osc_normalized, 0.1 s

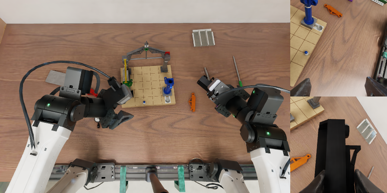R 293 -234 203, 77 22 -60, 59 -60 54, 30. L 210 91 234, 14 -70 -70, -87 -43 26, 60. Camera 62 32 784, 33 -1 -94, 0 -100 0

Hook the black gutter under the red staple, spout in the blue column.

[-0.071, -0.003, 0.046, -0.038, -0.004, 0.048, 1.00, -0.002, -0.052, 0.010, -0.024, -0.002, -0.065, -0.32]
